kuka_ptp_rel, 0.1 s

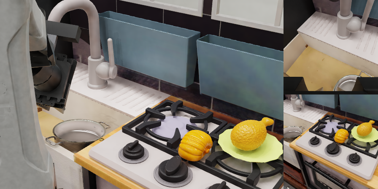R joints 51 96 43 12 13 19, 269 295 11, 63 44 -64, 48 -87 -11, 28. Camera -146 -274 398, 69 56 -46, 63 -77 0

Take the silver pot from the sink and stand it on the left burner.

PTP_REL {A1 0.02, A2 1.43, A3 0.46, A4 -0.40, A5 0.29, A6 0.40}
GRIP(28.2)
